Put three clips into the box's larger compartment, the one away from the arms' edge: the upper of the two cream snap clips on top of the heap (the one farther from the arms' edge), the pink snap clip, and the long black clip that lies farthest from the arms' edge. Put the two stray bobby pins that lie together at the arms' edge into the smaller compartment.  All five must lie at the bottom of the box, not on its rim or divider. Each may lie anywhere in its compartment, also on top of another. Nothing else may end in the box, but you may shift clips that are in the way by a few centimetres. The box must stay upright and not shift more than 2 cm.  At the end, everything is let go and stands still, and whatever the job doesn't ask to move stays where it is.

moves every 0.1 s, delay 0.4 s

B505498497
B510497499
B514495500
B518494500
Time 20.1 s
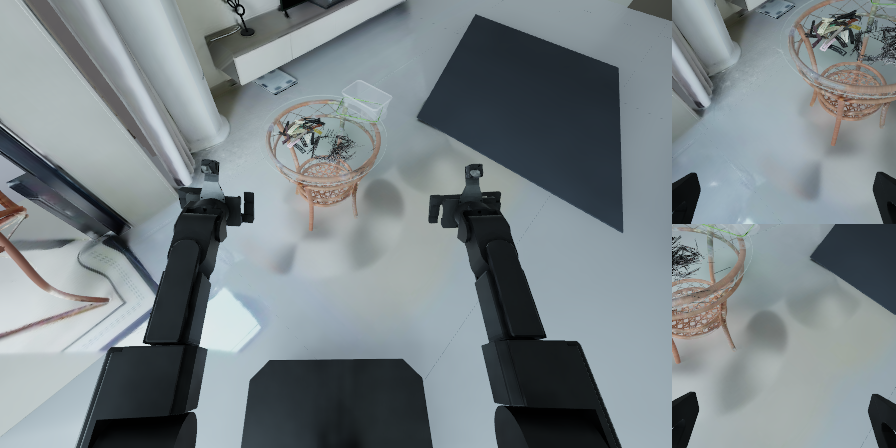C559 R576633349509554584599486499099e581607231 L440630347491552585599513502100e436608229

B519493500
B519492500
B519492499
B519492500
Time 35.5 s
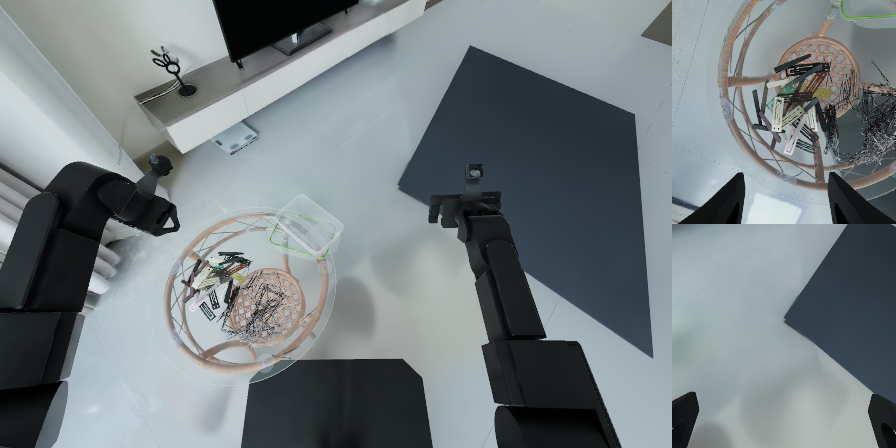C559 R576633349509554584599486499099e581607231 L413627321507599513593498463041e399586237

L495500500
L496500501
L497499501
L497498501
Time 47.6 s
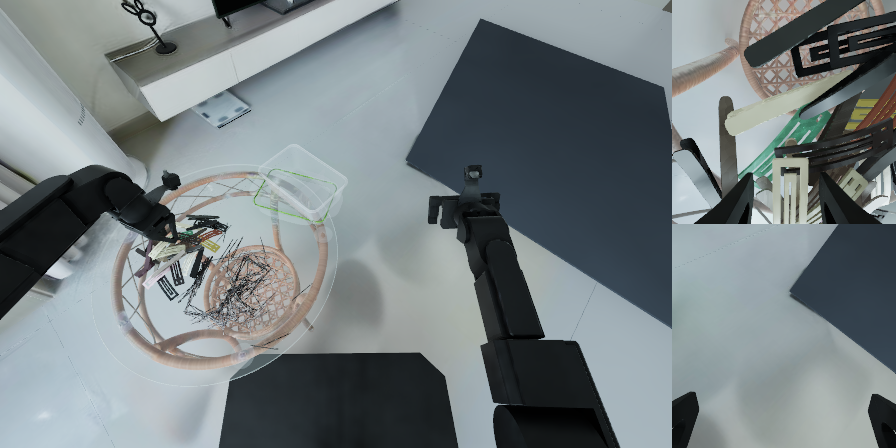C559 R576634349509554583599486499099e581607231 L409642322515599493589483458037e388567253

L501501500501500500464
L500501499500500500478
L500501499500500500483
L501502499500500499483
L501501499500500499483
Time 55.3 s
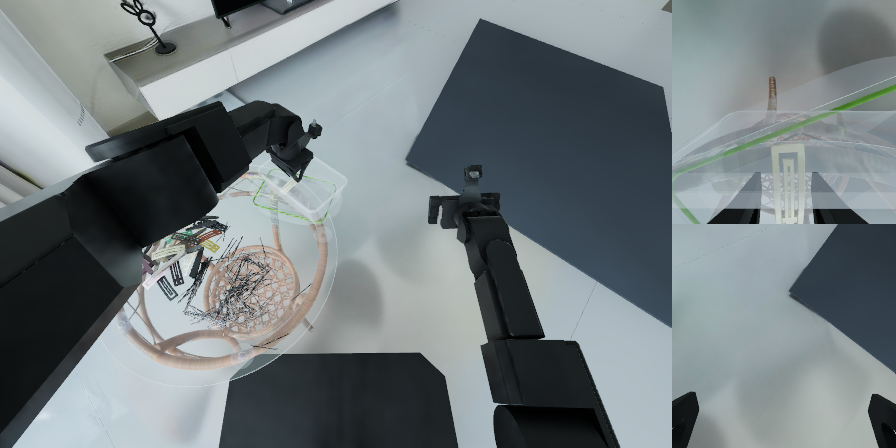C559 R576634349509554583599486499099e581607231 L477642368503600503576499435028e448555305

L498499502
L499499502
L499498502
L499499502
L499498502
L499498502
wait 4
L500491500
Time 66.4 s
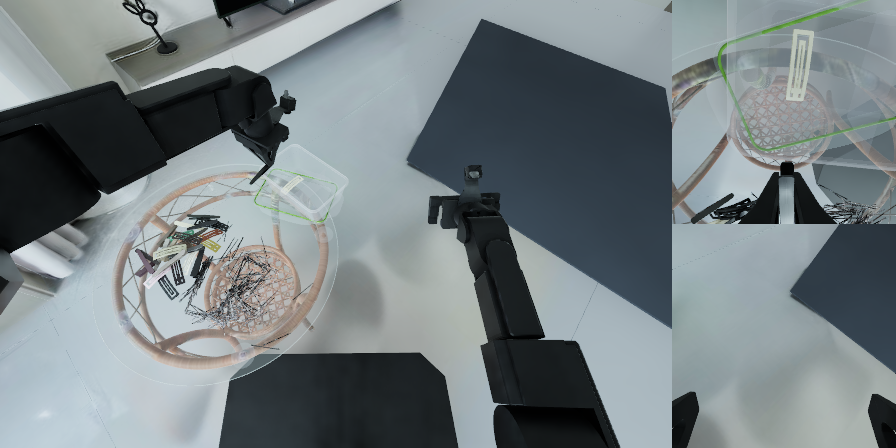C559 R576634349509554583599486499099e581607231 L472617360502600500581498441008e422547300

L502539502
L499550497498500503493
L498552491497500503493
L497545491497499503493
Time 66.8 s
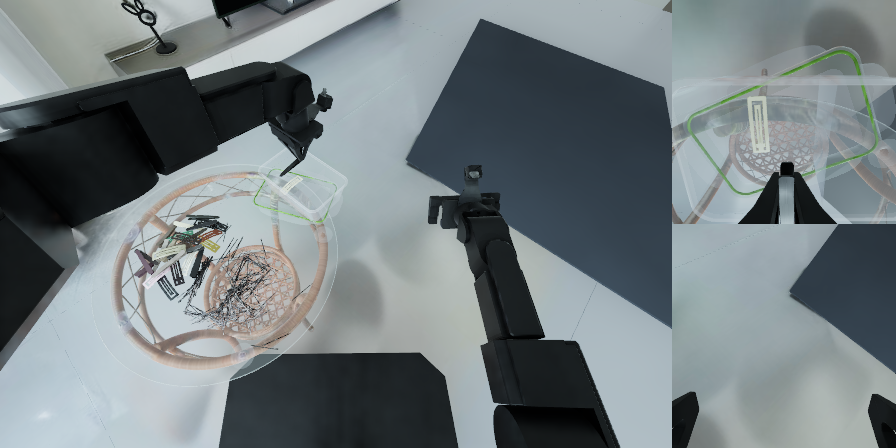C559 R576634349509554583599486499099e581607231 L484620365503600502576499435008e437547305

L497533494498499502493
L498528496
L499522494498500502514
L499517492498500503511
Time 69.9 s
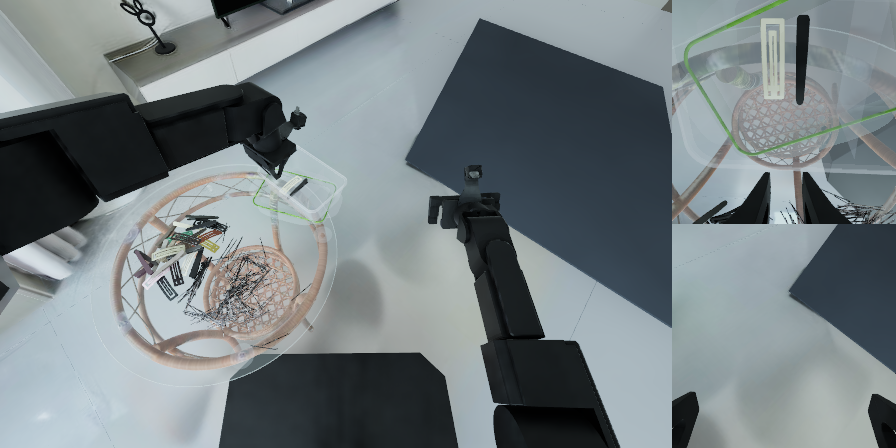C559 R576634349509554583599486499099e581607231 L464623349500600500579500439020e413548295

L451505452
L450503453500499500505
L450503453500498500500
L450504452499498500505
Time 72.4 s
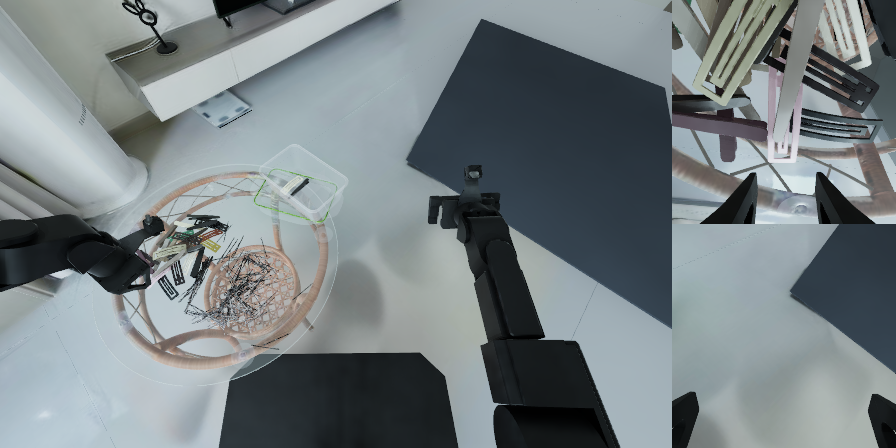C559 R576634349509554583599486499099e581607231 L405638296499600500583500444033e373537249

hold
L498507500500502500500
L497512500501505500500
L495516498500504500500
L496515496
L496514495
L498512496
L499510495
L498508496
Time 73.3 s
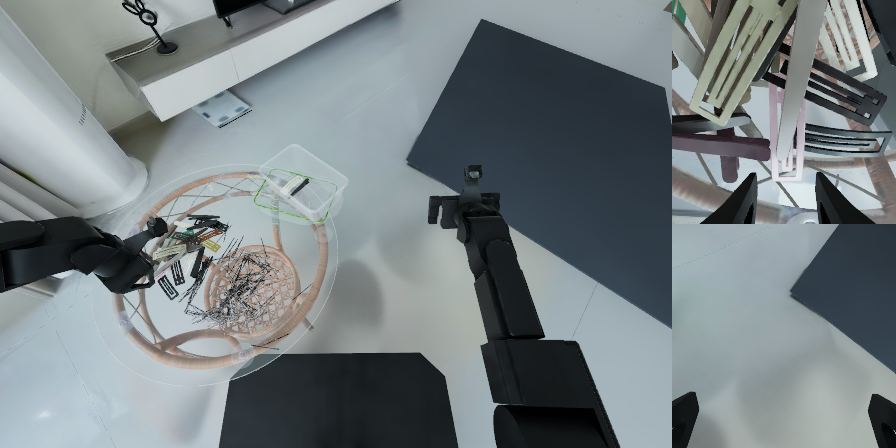C559 R576634349509554583599486499099e581607231 L404642297501600502580500440033e374538250

L498508495
L498508496
L499506495
L499504495
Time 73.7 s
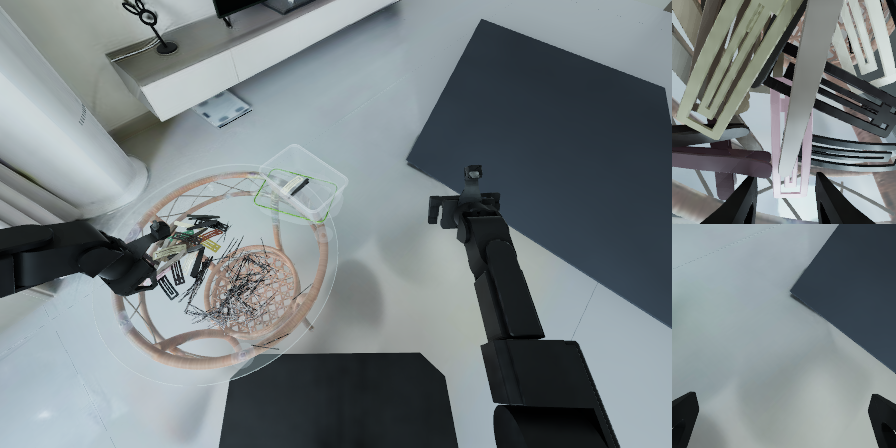C559 R576634349509554583599486499099e581607231 L404645297501600501580500440033e375540251

L498503496
L498503496
L498503495
L499502496
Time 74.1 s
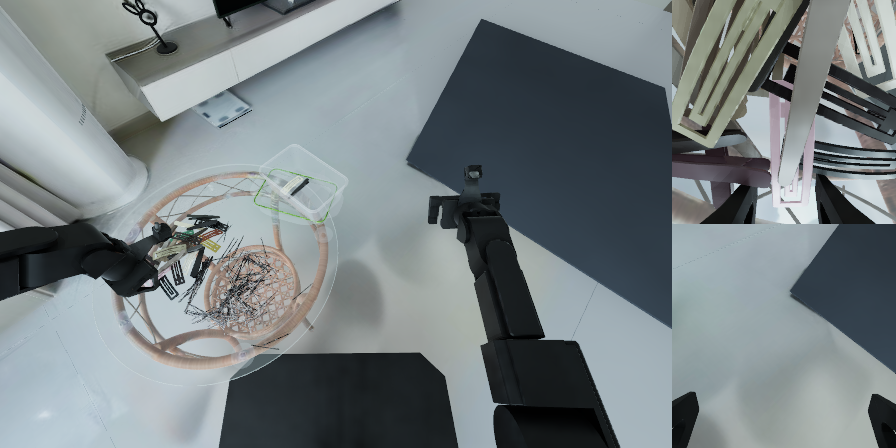C559 R576634349509554583599486499099e581607231 L404646297501600501580500440033e375541251

L499502496
L499502496
L499502496
L499502497
L499502496
L499502496
L499502497
L499502496
L499502496
L497502494
L495502492
L495502492499501501468
L497503492499501501468
L497503493499500501480
L497503493499500501484
L497503493499500501484
L497503493499500501484
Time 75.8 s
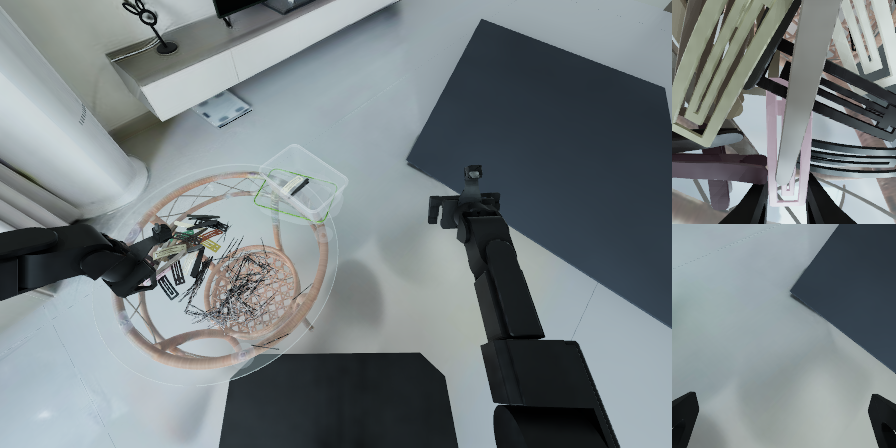C559 R576634349509554583599486499099e581607231 L404646297501600501579500439018e375541251

L493501488
L490499483
L482499475
L477498470
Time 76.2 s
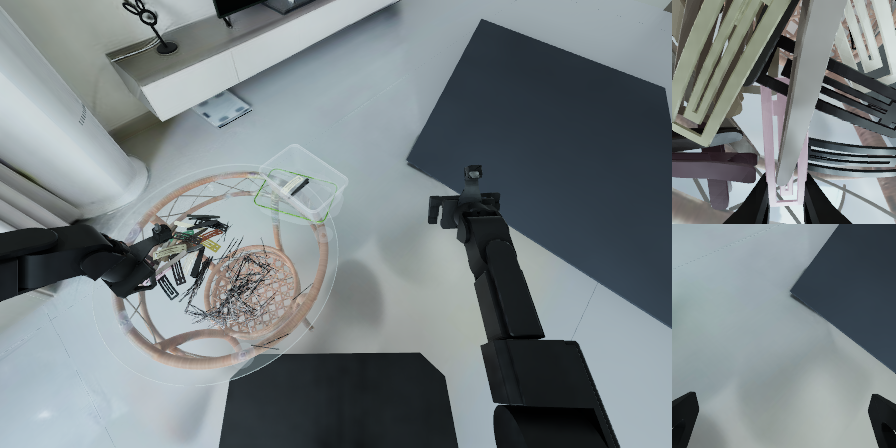C559 R576634349509554583599486499099e581607231 L404646297501600502579500439018e375540251

L476498469
L478497470
L484489478
L487482482
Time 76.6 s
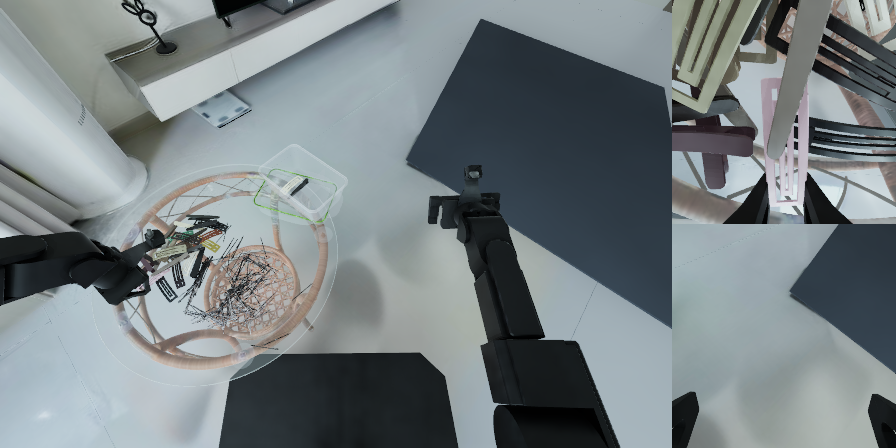C559 R576634349509554583599486499099e581607231 L400646291500600502580501439018e373538248

L493467490
L497456495
L501456503
L502461511504500499490
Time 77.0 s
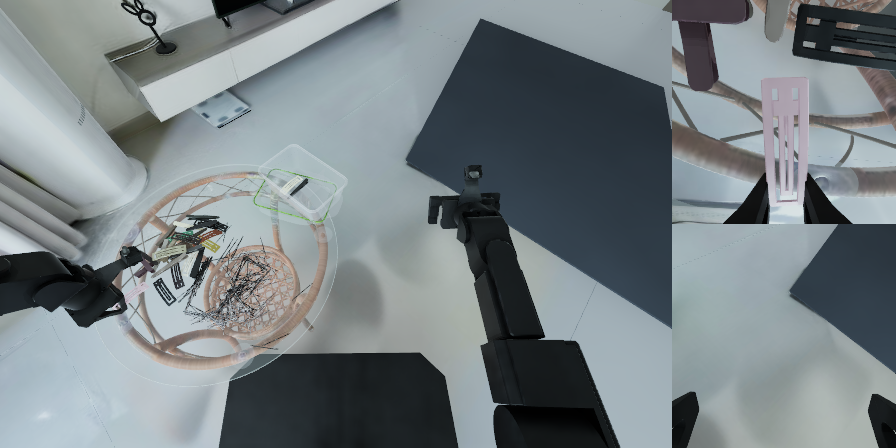C559 R576634349509554583599486499099e581607231 L393644282499600500580501439018e371532242

L504477508
L502487506
L500492506
L500492506
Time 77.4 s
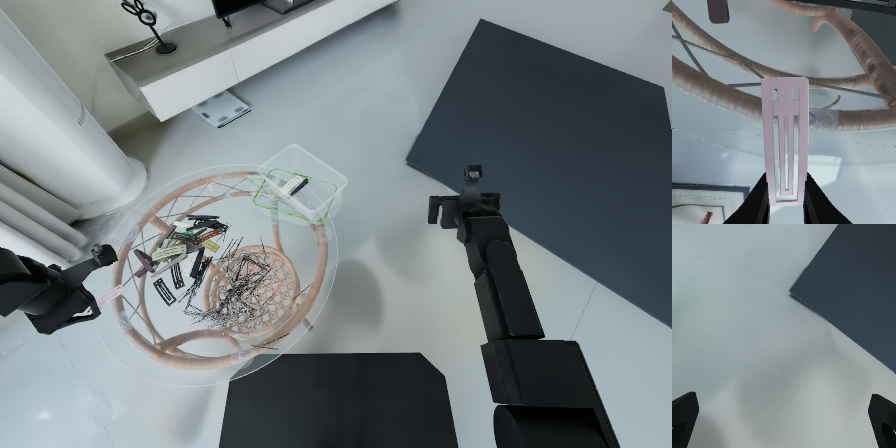C559 R576634349509554583599486499099e581607231 L392631279499600498579500439018e369524237

L500492506
L500492506
L499494505
L499497503
hold
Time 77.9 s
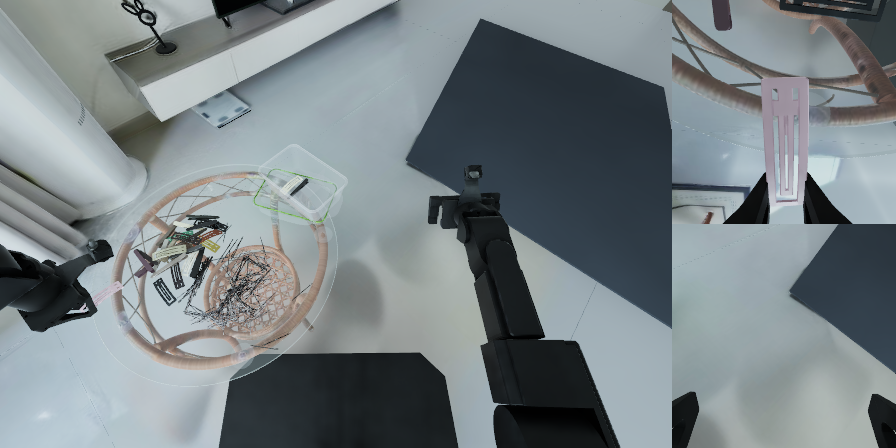C559 R576634349509554583599486499099e581607231 L393629279500600499579500439018e368522235

hold
hold
hold
hold
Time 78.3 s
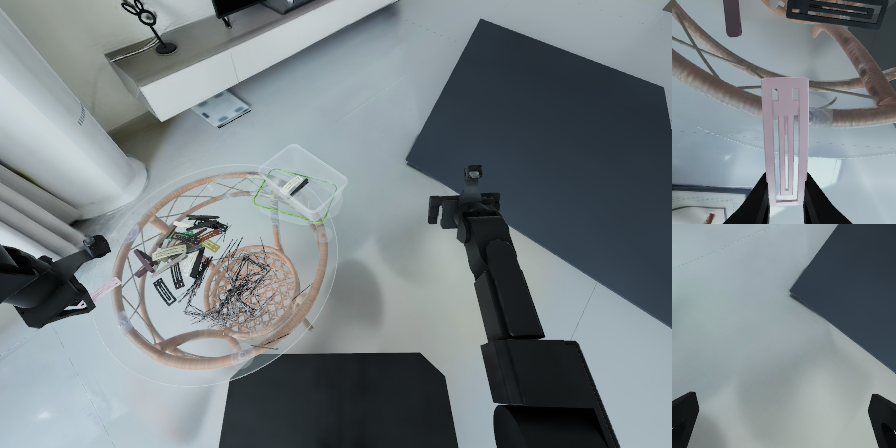C559 R576634349509554583599486499099e581607231 L392628280499600500579501439018e368521235

L507496506
L514491512
L530484528
L541480538
L557484549502503497490
L561489552502504497490
L562496552501504497490
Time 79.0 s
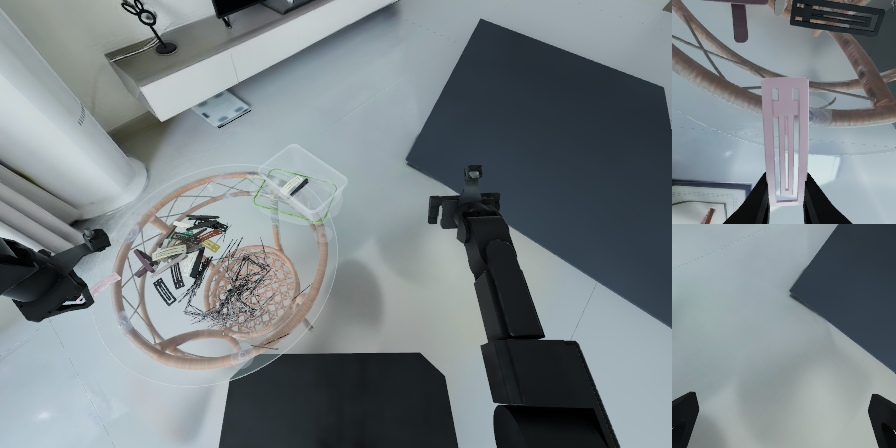C559 R576634349509554583599486499099e581607231 L394623284497600498581502441018e369522237

L560500552501503497490
L555503553e528537549
L552504553e533534550
L553504554
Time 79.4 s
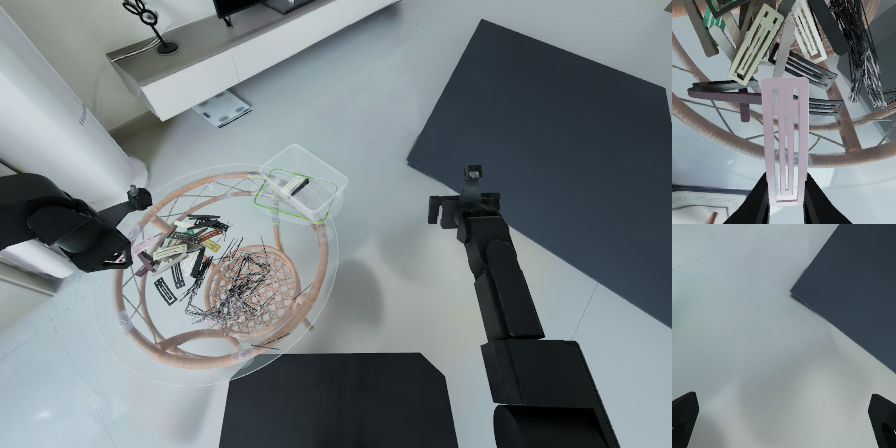C559 R576634349509554583599486499099e581607231 L415617302499600499579500438018e373531249

L552504554501501500490
L551504554
L550505553
L550505552500500501490e556502550
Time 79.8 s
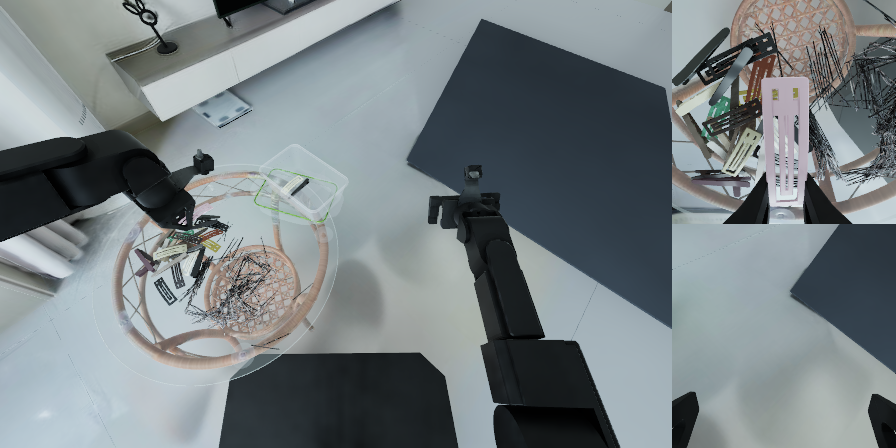C559 R576634349509554583599486499099e581607231 L436617322501600499578499437018e384542268

L550506552e560496549
L543506546500501503490
L539508541
L525517528
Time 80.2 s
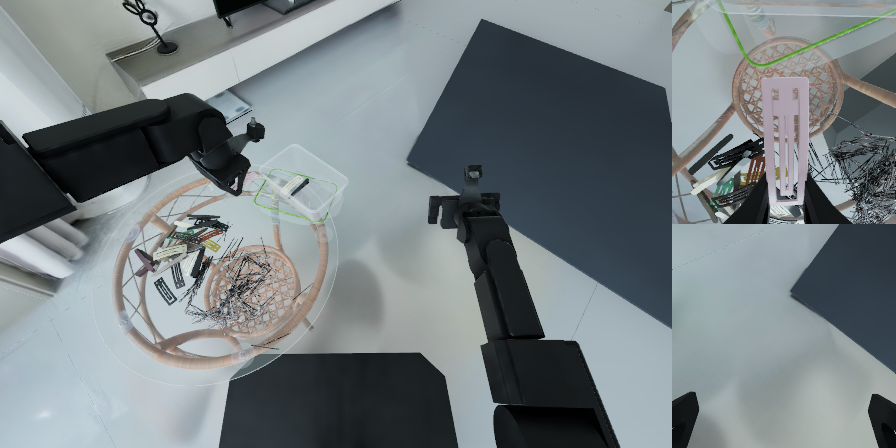C559 R576634349509554583599486499099e581607231 L456617342502600500577498436018e402547286

L515524520
L504538508
L499549502498499502490e526515504
L499552494497499502490e524517502
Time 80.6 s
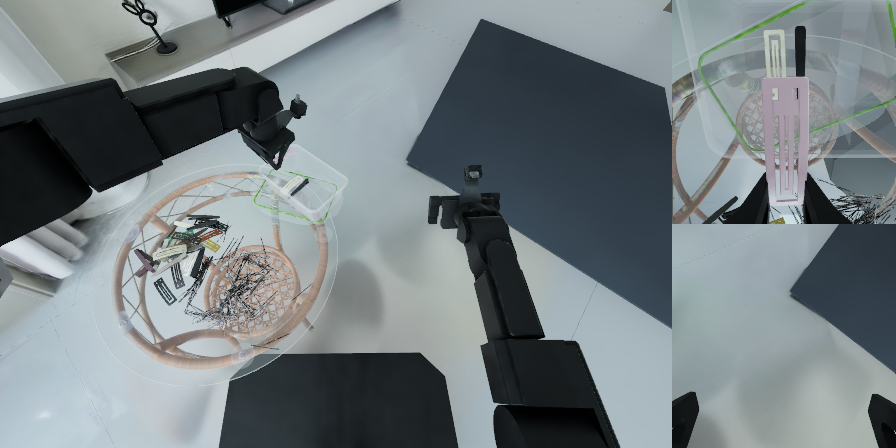C559 R576634349509554583599486499099e581607231 L473617358502600501575499434018e420546300

L497550490496499503490
L499540492497500502490
L500534494
L500524494499500502514
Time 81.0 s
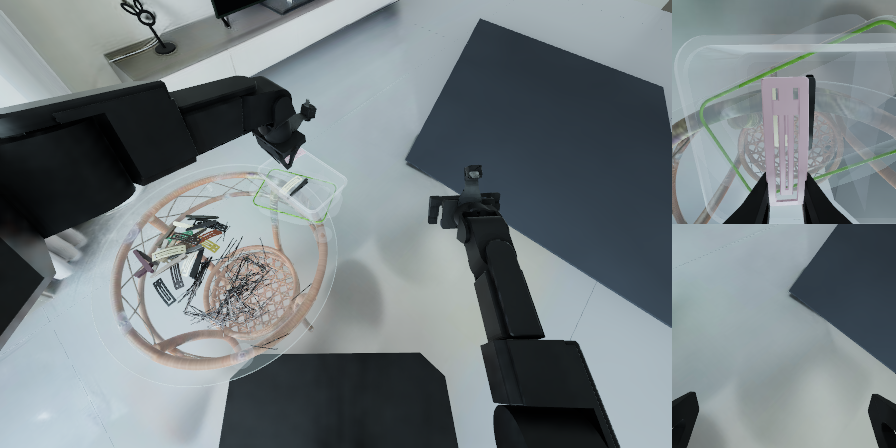C559 R576634349509554583599486499099e581607231 L473629363502600503576500435018e430548303

L500517493498500502512
L501512493498500502511
L501511494
L504511493
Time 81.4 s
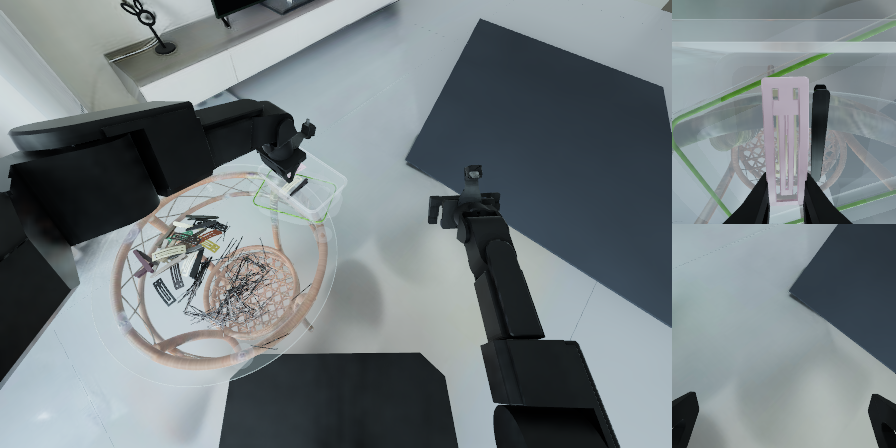C559 R576634349509554583599486499099e581607231 L473638362502600502576499436018e435552303

L504511493
L503509494
L500506496
L498503499
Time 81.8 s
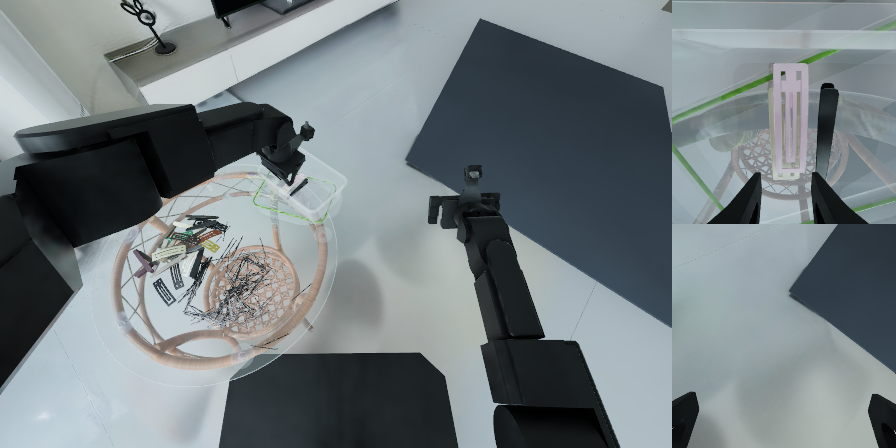C559 R576634349509554583599486499099e581607231 L473638362501600501577500436028e435553303

hold
hold
hold
hold
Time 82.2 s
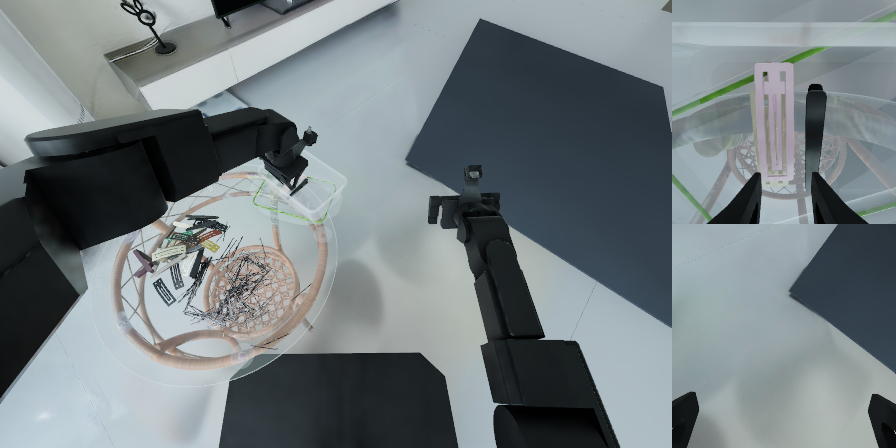C559 R576634349509554583599486499099e581607231 L474640361501600500576499435028e436553303

L500491500
L501481500
L504463501
L500448505
L499445505504502497500
L503453498504503497500
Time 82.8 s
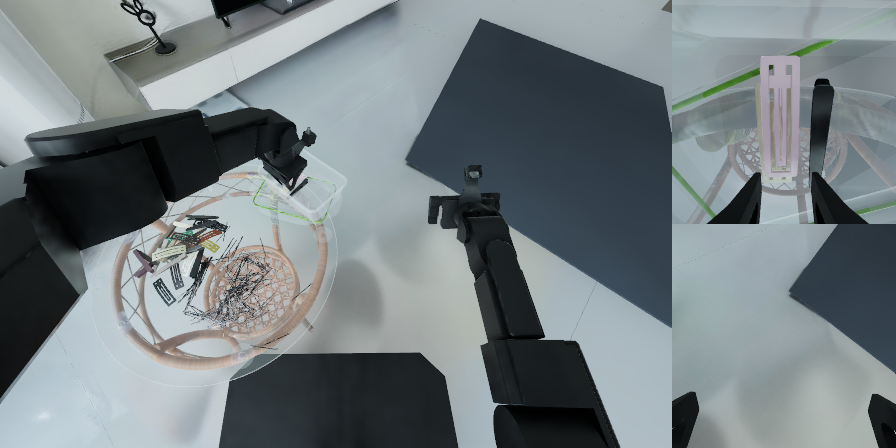C559 R576634349509554583599486499099e581607231 L474640359498600498577500436028e435552303

L504473477502507497500
L503485465501510497500
L500493448501513498500
L498502434500514499500e463498481
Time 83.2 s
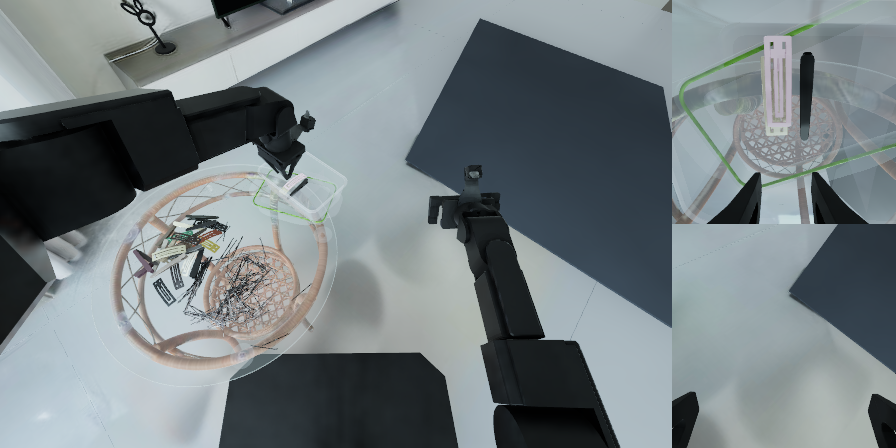C559 R576634349509554583599486499099e581607231 L472625358498600499576501435028e426548302

L500506423498517499500e465497480
L501503424499518499500
L502500426500517498500
L501502423498516498500
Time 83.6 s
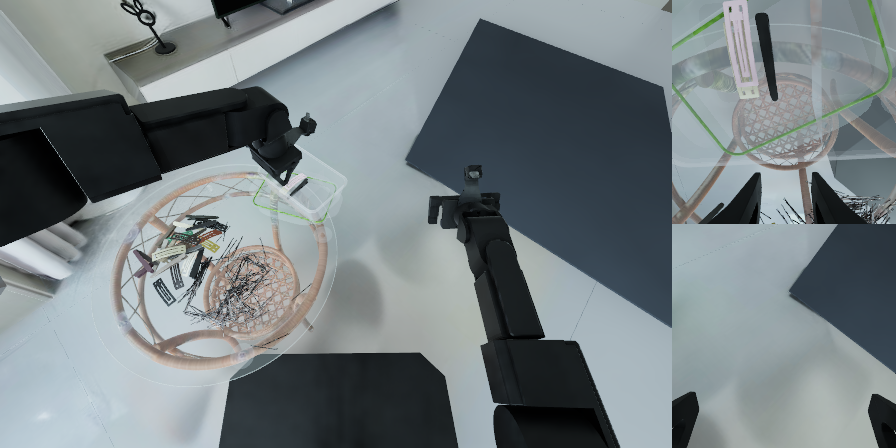C559 R576634349509554583599486499099e581607231 L472622342499600501568502426028e414546296

L500502423498516499505
L499502424499516499505
L499501423498516498500e486504487
L498501422497515498500e489505488
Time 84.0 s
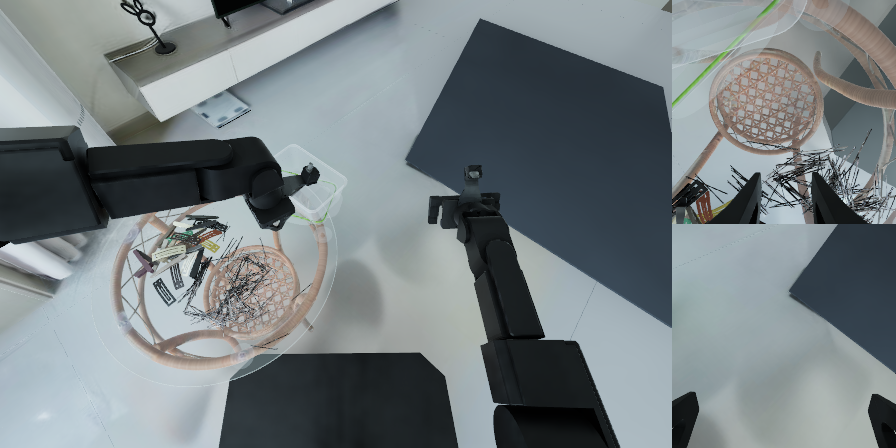C559 R576634349509554583599486499099e581607231 L472624315499600501550502414028e404547289

L498503429498515499500
L499506431497515499500
L497515446497510499500
L497521460497506499500
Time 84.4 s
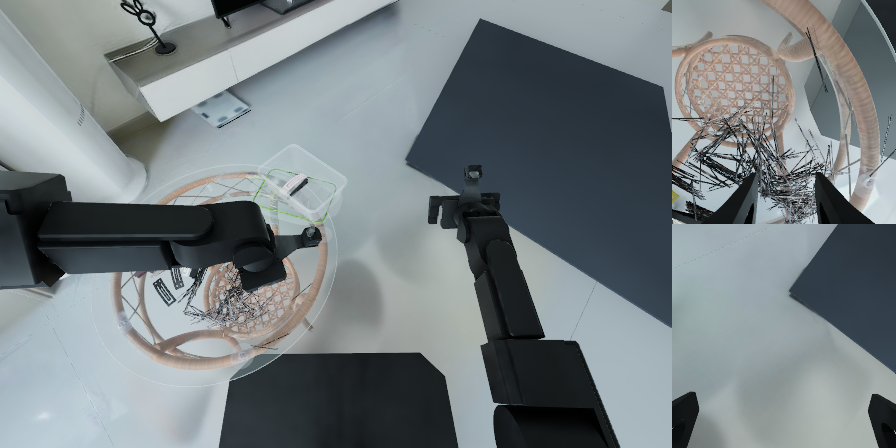C559 R576634349509554583599486499099e581607231 L472626288499600503532503405032e400551283

L496524479
L496525490
L496516501
L498507501
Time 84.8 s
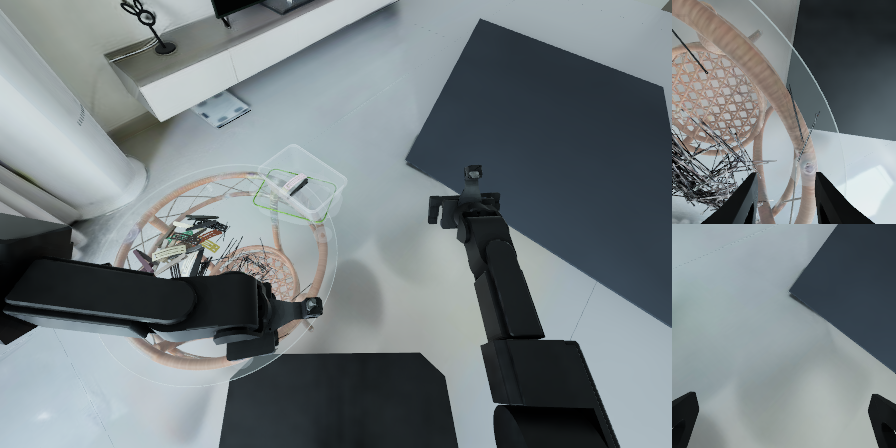C559 R576634349509554583599486499099e581607231 L473631268501600502516501401032e399557280

hold
hold
hold
L503507501
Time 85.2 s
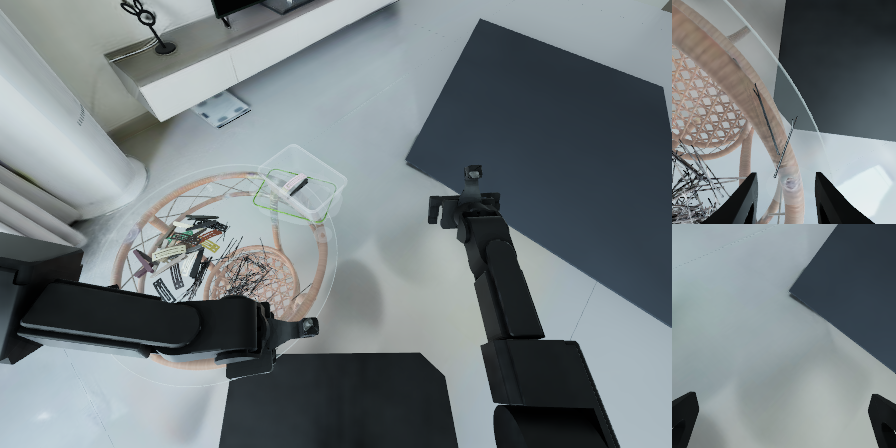C559 R576634349509554583599486499099e581607231 L471638265500600500517500401032e400560278

L505514503500501500500
L503517502
L500517502
L498514501
L498512500
L500508499
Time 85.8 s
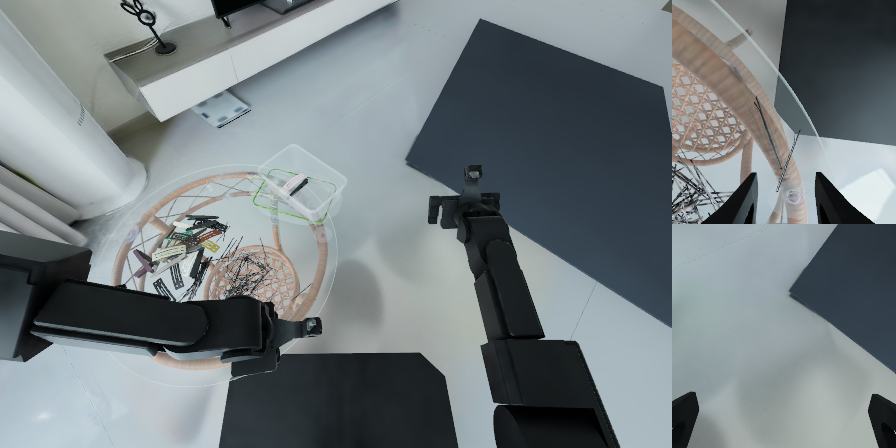C559 R576634349509554583599486499099e581607231 L473641266501600500516500401032e401562278

L500507499
L500506500
L499506500
L499504499
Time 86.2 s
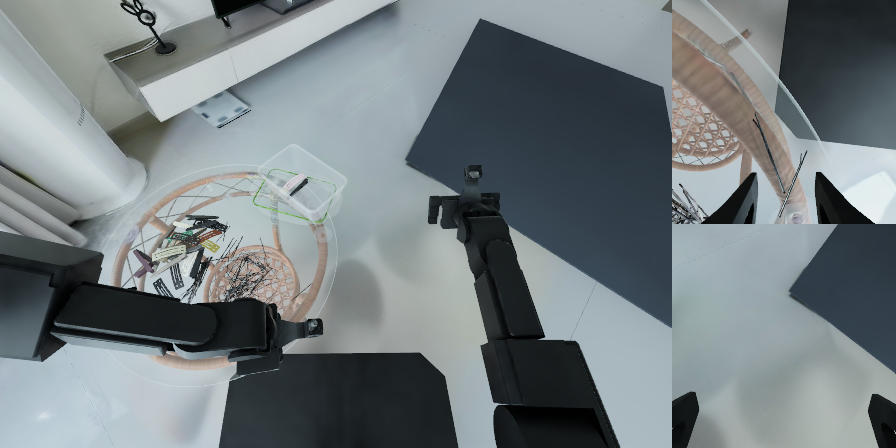C559 R576634349509554583599486499099e581607231 L472645266500600500516500401032e403563279

L499504499
L499504499
L499504499
L499503499
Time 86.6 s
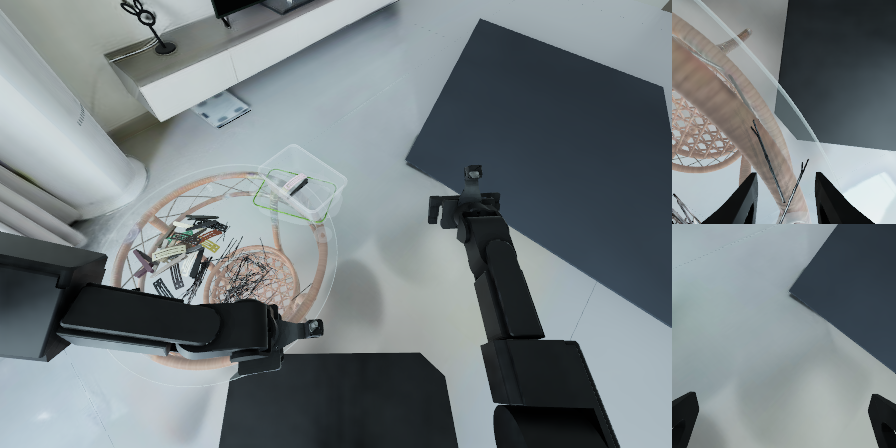C559 R576634349509554583599486499099e581607231 L473646266500600500516500401032e403564279

L499504499
L499504499
L499503499
L499504499
L499504499
L499503499
L499503499
L499504499
L499504499500501500468
L499503499500501501468
L497503501500499501481
L497501502
L496501502
L497501502
L497491502
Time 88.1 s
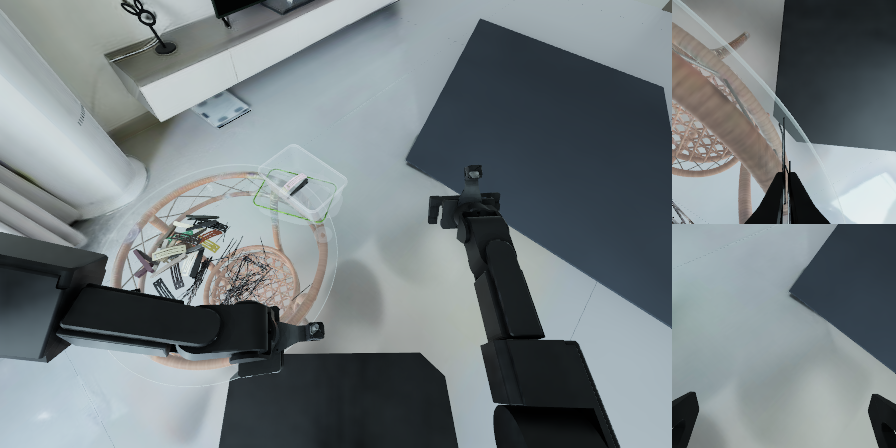C559 R576634349509554583599486499099e581607231 L473646266501600500514500401004e403564279

L497481502
L499463503
L500448505
L501450510502499498497
L502460507502500498497
